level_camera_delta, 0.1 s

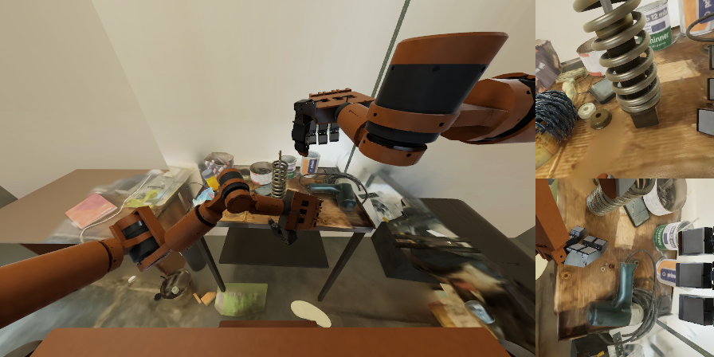R 138 201 442, -4 100 -6, -82 -7 -56, 74, tips -132 -44 138, -175 -128 131, -153 -158 129, -129 -184 116. L 46 477 412, -70 40 59, 60 -11 79, 109, tips -133 43 140, -192 158 120, -179 198 111, -149 221 101. Base. Head 0 36. Camera 543, 0 59 81, 100 0 0

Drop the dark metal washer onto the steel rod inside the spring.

R500500500500500500499m499499500r500500500 L500501490502505499499t499500500i500500500m500500500r500500500 B500500500 E500500
